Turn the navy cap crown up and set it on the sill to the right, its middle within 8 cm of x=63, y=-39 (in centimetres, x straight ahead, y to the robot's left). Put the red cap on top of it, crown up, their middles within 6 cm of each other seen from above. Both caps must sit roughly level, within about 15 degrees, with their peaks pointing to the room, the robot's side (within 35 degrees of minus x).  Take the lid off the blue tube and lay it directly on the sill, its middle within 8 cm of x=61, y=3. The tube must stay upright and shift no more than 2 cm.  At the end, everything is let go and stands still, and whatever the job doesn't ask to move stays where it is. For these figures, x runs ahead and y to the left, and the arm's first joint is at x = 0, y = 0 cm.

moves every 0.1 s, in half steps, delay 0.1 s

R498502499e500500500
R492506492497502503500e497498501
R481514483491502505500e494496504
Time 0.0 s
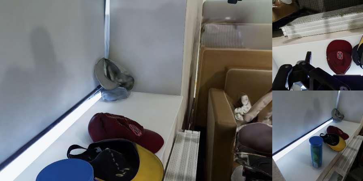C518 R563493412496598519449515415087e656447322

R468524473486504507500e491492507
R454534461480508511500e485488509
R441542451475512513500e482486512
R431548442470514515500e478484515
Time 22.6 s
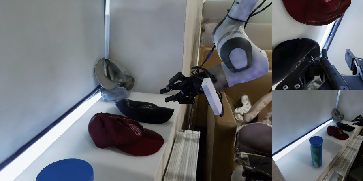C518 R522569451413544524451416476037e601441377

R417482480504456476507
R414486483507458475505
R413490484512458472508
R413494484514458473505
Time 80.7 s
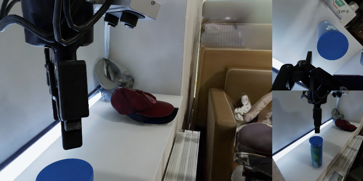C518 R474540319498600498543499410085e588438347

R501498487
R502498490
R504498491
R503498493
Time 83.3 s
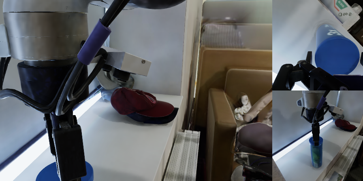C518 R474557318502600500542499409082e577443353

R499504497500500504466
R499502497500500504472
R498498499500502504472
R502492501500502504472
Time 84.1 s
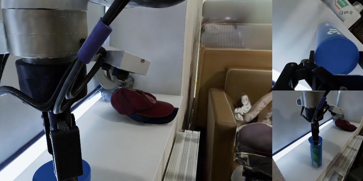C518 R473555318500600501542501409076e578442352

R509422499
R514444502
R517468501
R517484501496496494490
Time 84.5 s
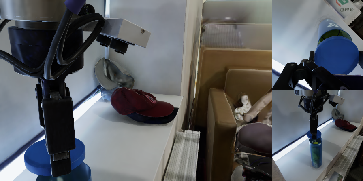C518 R472546318497600502540503408076e582440349

R517490501496496494490
R515490500496496494490
R511490500495498496490
R506490501
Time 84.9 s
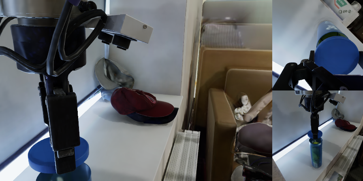C518 R473546318500600501541501409076e583440349

R504492502
R502494501
hold
hold
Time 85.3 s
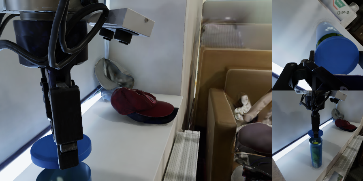C518 R474545318500600500542500409076e584439349

hold
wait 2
R498500530
R496496559
R495494587
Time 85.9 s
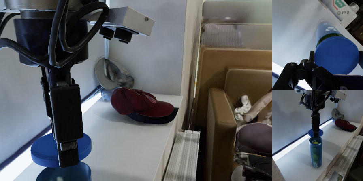C518 R473544320500600500542500409076e584439349

R496496575
R498502575
R501508574
R500512581
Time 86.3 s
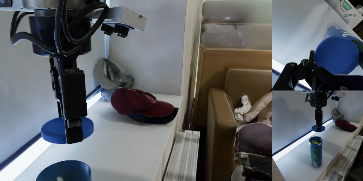C518 R472544331500600499541499409076e585439351

R500528585
R501544583
R498554575
R493570567
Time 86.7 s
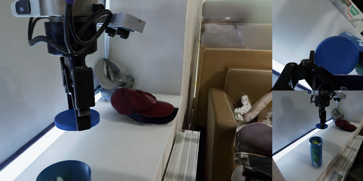C518 R473546344502600500541499409076e585439353

R488580564
R486590564502496505490
R485574546502496505490
R485576546502496505490
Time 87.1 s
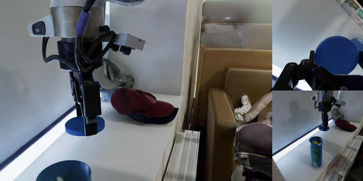C518 R473555354502600499540499408076e583441358

R484576548503496503490
R484584556503496503490
R485572544503496503490
R483576545502496505490
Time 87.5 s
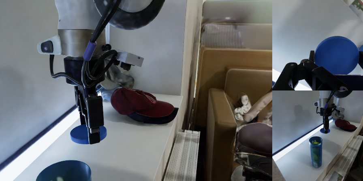C518 R473564362502600499540499408076e579444363

R482580547502496505490
R483586554502496505490
R485574539
R483578539
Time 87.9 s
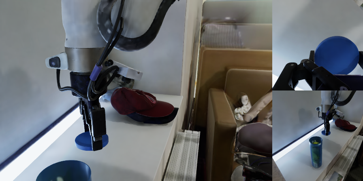C518 R473574371501600500540499408076e576448368

R481582540
R478588545501494503490
R478598547
R477606544e445560533
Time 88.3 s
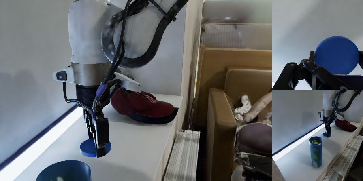C518 R473581377501600499540499408076e573451373

R476600535e445558526
R477602529503496503490
R476602526503496503490
R477596518505494504490
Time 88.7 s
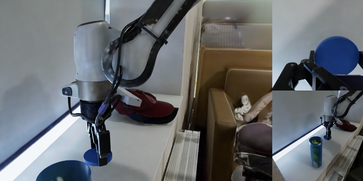C518 R473593384501600498540498408076e568458377

R479592513503494503490
R481574503504494502490
R482556497504496502490
R481542494506496502490
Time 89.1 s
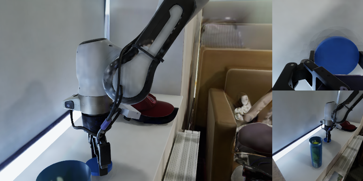C518 R472603387501600498540498408076e564463380

R483534495505496504490
R485528494506496502514
R487526494506496502511
R489526495506496502511
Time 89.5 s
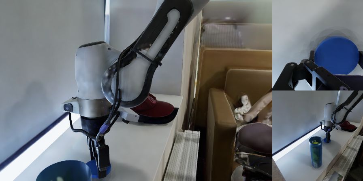C518 R472604387501600498540498409082e562465380

R490526493506496502500
R492512492
R494496493
R502458494
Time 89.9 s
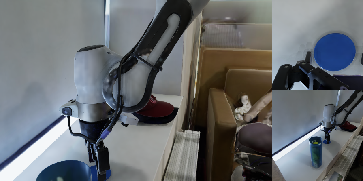C518 R471606386500600500543500409087e562465380

R512424497
R534386491
R560356482
R583338475
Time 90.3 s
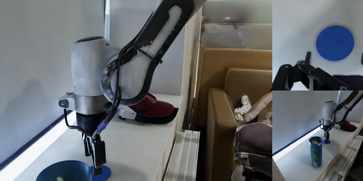C518 R469596386497600501542502409087e565460377

R580376480498500495500e589402436
R589378480499498493500e592404422
R575420482499498493500
R561450485498498495500
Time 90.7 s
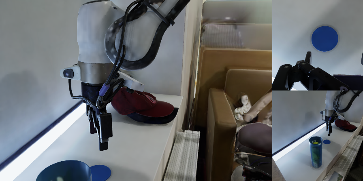C518 R474579384497600501541502409087e574450371

R547476487
R540492489496498494500
R533496490495498496500
R530494491495498496500
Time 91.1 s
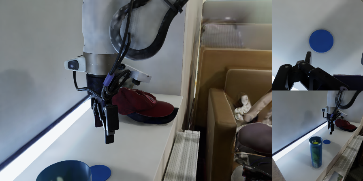C518 R477576383498600502541502409087e578446368

R524490495
R517490496
R510490498
R503494497
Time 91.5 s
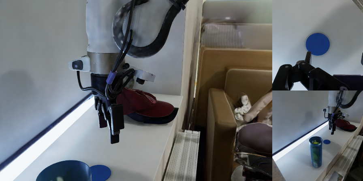C518 R481575383500600500542500409087e579445367

hold
hold
R497504501
R497504501
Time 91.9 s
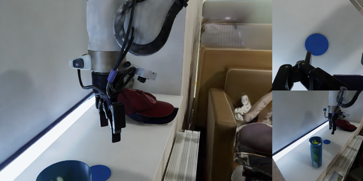C518 R481575382500600500542500409087e580445366

R497504501
R497504501
R496504500
R496504500
R496504500
R496504500
R496504500
R496502500
R495502502
R495500502
R495500502
R495498502
R497500503
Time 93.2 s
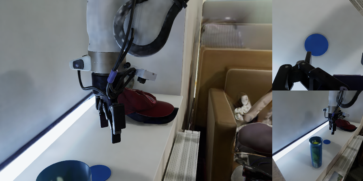C518 R481575382500600500542500409087e580445367

hold
hold
hold
hold
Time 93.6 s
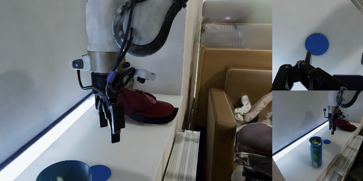C518 R481575382500600500542500409087e580445367

done
